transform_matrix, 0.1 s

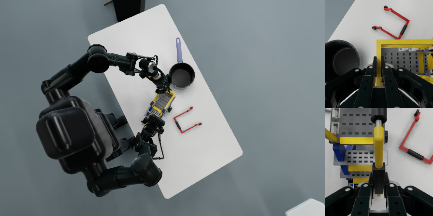R 346 -96 164, 36 21 -91, 49 -87 -1, 17. L 494 32 225, 25 -44 -86, -88 -48 -1, 10. Camera 320 -207 1512, 7 13 -99, 88 -47 0
right matrix: 0.797 0.486 0.359 0.346 0.440 -0.874 0.207 -0.096 0.414 -0.007 -0.910 0.164; gripper: 0.017
left matrix: 0.410 -0.878 0.249 0.494 -0.761 -0.479 -0.438 0.032 0.504 -0.009 -0.864 0.225; gripper: 0.010

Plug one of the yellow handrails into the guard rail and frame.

right matrix: 0.797 0.487 0.357 0.351 0.443 -0.873 0.203 -0.094 0.410 -0.004 -0.912 0.163; gripper: 0.000
left matrix: 0.409 -0.878 0.247 0.494 -0.761 -0.478 -0.438 0.032 0.503 -0.009 -0.864 0.225; gripper: 0.000
